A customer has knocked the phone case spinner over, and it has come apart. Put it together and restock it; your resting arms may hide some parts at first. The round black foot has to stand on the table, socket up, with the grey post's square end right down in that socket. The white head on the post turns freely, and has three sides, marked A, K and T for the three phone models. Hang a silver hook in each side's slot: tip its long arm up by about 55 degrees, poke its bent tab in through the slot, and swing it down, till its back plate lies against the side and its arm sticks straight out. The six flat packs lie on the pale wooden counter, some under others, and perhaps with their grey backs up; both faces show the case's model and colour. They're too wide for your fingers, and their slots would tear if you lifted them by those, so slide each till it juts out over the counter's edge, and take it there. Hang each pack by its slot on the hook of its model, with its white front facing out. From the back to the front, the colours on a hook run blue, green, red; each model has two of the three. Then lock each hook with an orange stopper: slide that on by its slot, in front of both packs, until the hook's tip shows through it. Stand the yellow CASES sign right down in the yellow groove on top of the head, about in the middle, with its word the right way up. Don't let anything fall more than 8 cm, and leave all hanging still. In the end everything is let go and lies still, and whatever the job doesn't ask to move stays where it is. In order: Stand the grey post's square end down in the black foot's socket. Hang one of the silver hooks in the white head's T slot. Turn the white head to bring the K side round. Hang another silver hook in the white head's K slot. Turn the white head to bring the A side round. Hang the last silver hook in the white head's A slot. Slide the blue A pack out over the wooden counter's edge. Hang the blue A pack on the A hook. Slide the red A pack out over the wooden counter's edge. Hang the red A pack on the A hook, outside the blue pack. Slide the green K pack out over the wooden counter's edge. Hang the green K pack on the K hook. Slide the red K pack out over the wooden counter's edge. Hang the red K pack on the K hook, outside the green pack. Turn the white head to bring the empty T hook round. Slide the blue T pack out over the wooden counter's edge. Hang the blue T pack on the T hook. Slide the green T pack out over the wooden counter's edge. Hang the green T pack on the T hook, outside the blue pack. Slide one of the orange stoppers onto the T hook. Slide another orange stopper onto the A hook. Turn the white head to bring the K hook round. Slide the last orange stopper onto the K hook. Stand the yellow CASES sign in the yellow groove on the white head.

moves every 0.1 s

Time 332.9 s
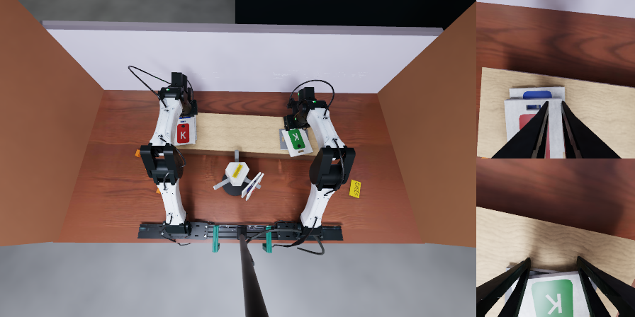C570 R575705364498597526599498516069 L450694376497594535600500509016

R492502483495497501500 L482511506499499499500
R492502484495497501500 L488509505499500499500
R492502484496497501500 L491508505
R493502488497497502500 L489509506499500499500
R494502488497497502500 L488509505
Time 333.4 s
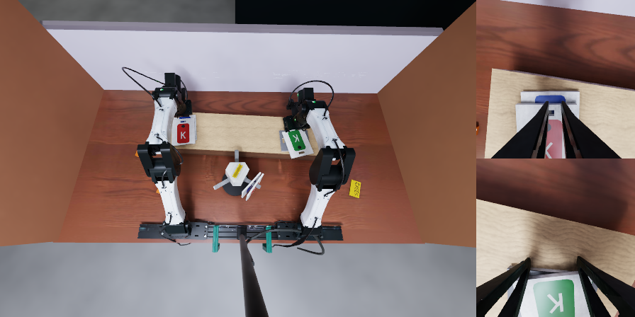C570 R574705362498597524599498517069 L444696376496594534599501510016

R494502489497498501500 L490508505499499499500
R494502490497498501500 L491508504
R494502490497498502500 L492508504
R494502491498498502500 L491508504
R494502491498498501500 L494507504
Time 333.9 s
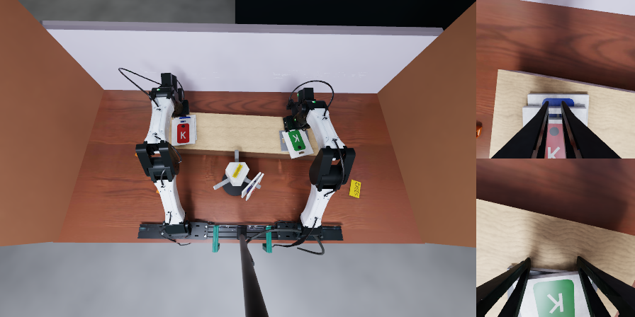C570 R574705362498597524599498517069 L440697377495594534599501512016

R494502490497498501500 L496506504
R494502489497498502500 L499505503
R494502490497498502500 L500505503
R494502490497498501500 L499505503
R494502491498498502500 L499505503
R494502491498498502500 L500505503
R494502490497498501500 L500505503
R494503489497498501500 L500505503
R494502490497498502500 L500506503
R494502490497498502500 L499506503
R494502490498498501500 L499505503
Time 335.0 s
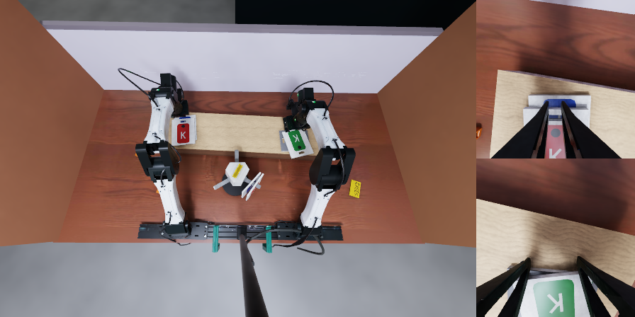C570 R574705362498597524599498517069 L440698377495594533599501511016

R494502491498498501500 L499504503
R494502489497498501500 L499503503
R495502490497498502500 L499503503
R495503490497498501500 L499503503
R495502491498498501500 L499503503
R495502491498498502500 L499504503
R495503490497498502500 L499503502
R495503489497498501500 L499504502
R494502490497498501500 L499504502
R495502490497498501500 L499504502
R495502490497498502500 L499503502
R495502491498498502500 L499504502
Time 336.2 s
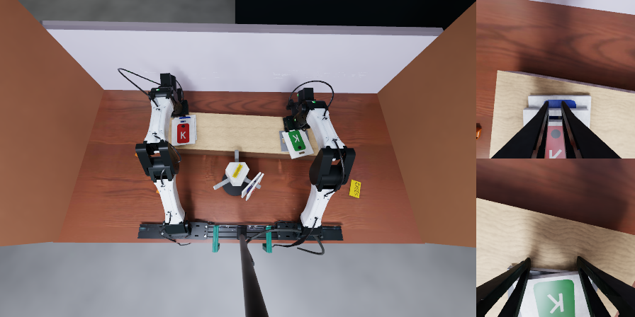C570 R574705362498597524599498517069 L440698377496594533599501511016

R495502491498498501500 L499503502
R495502490497498501500 L500502502
R495503490497498501500 L500502502
R495495494501498502474 L500502502
R494487497504498502474 L500502502
R496476501508499501488 L499502502
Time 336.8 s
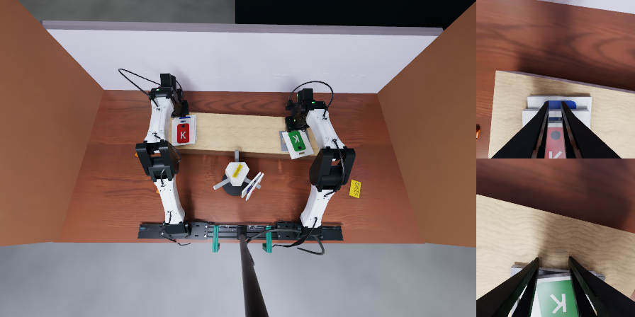C570 R573705362496597524598500518044 L440699377496594533599500511016

R498465506512500501500
R498458504515503502500
R498457499515507504500
R499464489513513507500
R499472482511518509500
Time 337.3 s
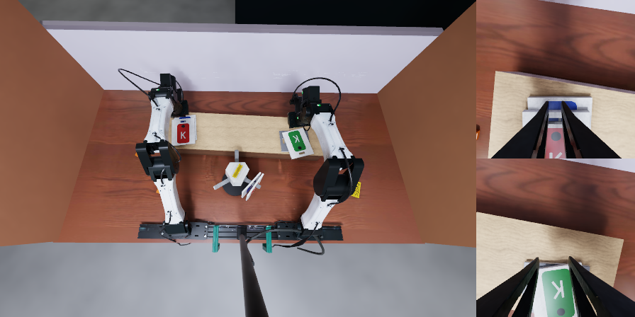C570 R573693363496591542599499511044 L440699378496594533599500511016

R500477476509522512500
R500479475509523513500
R500481474510524514500
R500482474510524515500
R500486472509524516500
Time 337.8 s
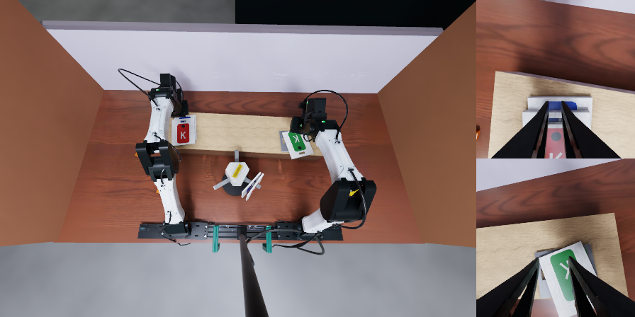C570 R573686354496584555598514486044 L440699378496594533599500511016

R500488472510523516500
R500491471509523517500
R501492470509522518500
R501495470509522518500
R501497470509521519500
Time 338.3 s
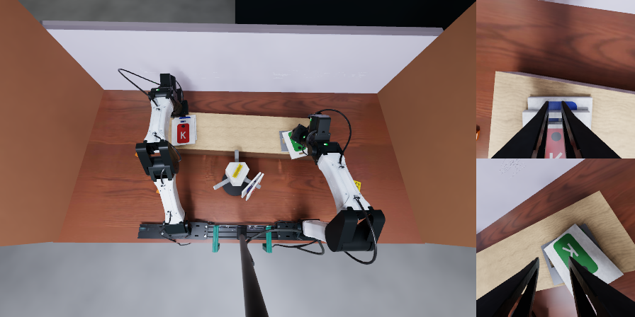C570 R573683343496574567586536465044 L440699378496594533599500511016

R502500470509521519500
R502502470509520520500
R502505470509520521500
R502507470509519521500
R502510471508518522500
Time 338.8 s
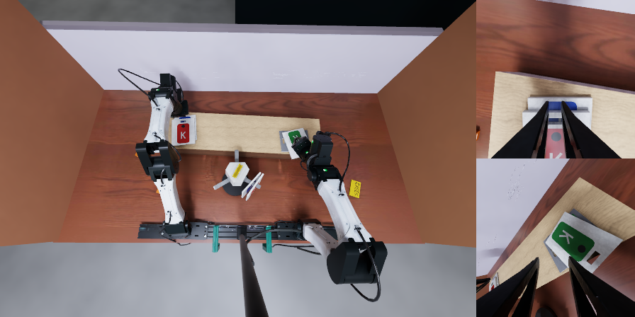C570 R573684332496563578565560454044 L440699378496594533599500511016

R502512471508517522500
R502515472508517522500
R502517472508517523500
R502526473508517523500
R502533473508516522500
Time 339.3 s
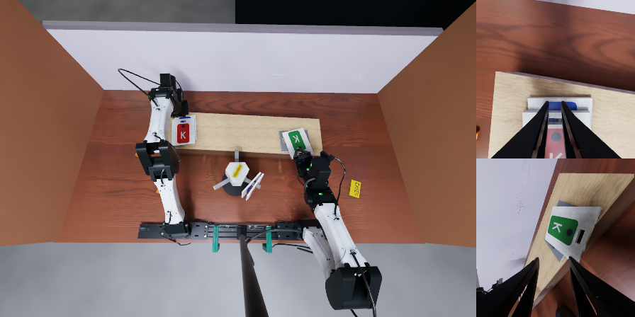C570 R573690322497549587537581455044 L440699378496594533599500511016

R502528480503512516500
R503531482502512515500
R503531484506513515500
R504532488504511513500
R505528494500509510500
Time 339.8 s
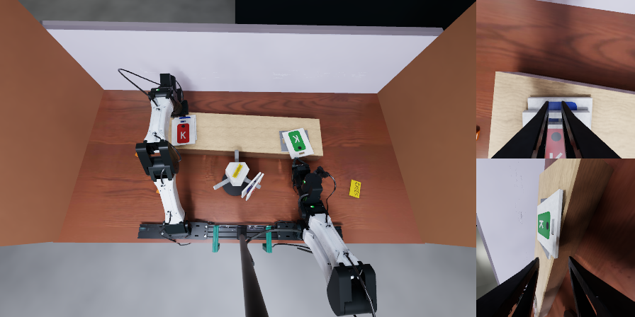C570 R573700317501541591516590460044 L440699378496594533599500511016

R505514505499506506500
R503511509498504503500
R503504513500503502500
R503496517502502501500
R503489520504502501500
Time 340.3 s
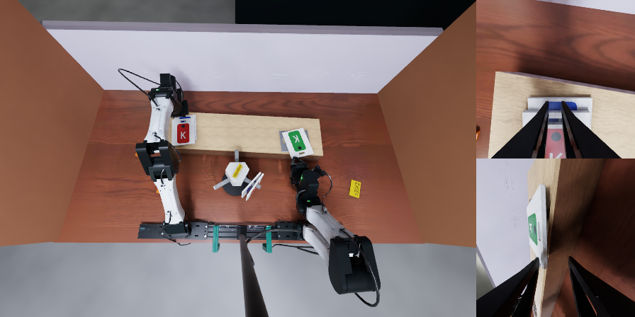C570 R573705320502544590512589456044 L440699378496594533599500511016

R502485521505502501500
R502488516503501501500
R502489514503501501500
R503489513504501501500
R503491511503501501500
